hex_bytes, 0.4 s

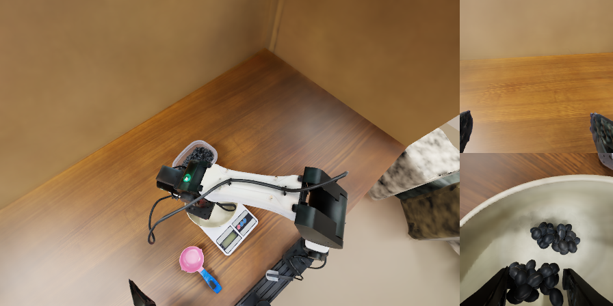R -73 669 140, -1 100 1, 37 -1 93, 40. L -273 600 -95, -58 11 81, 82 5 57, 96. Camera 766, 0 90 43, 100 0 0

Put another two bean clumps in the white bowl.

8038148687EA7EA816989800800800800800800000
